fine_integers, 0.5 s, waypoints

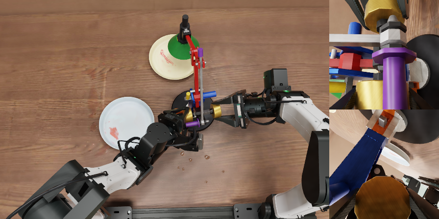R 302 -109 116, 10 90 -43, -86 -14 -49, 44. L 290 -18 115, 70 -61 -37, -52 -7 -85, 44. Camera 36 40 917, 32 1 -95, -2 -100 -1
30195,-10934,11559,-17585,10779,5544,4437,28960,-1793,11534,-14252,19508,-15922,4413

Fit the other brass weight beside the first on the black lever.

30064,-9895,11561,-17812,10646,5540,0,28962,-1795,11544,-14242,19492,-15944,0
